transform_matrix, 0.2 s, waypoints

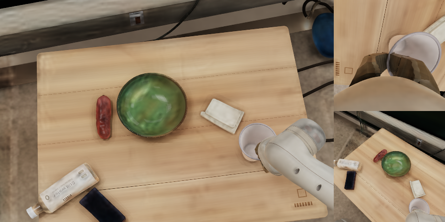R 440 -245 109, 18 4 -98, 95 25 19, 8. Camera 154 54 1334, 34 -4 -94, -12 -99 0
matrix: -0.251 0.950 0.184 0.440 0.968 0.247 0.044 -0.245 -0.004 0.189 -0.982 0.109; gripper: 0.008

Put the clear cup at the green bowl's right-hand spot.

matrix: -0.255 0.949 0.184 0.440 0.967 0.251 0.049 -0.245 0.001 0.190 -0.982 0.107; gripper: 0.046
